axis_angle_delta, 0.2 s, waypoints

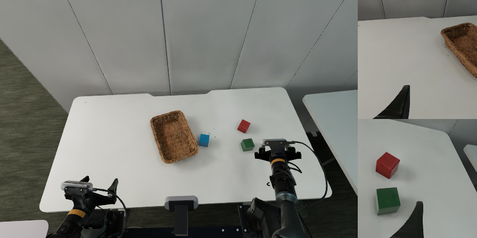R 246 -414 213, 79 -33 -52, -18 -93 32, 78. L 106 280 293, 86 -14 -49, -15 -99 2, 101. Camera -91 -4 980, 54 0 -84, -4 -100 -2

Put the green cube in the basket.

right position: 1.9 1.1 -2.6; rotation: 0.55 0.43 0.71 8.9; gripper: 7.8
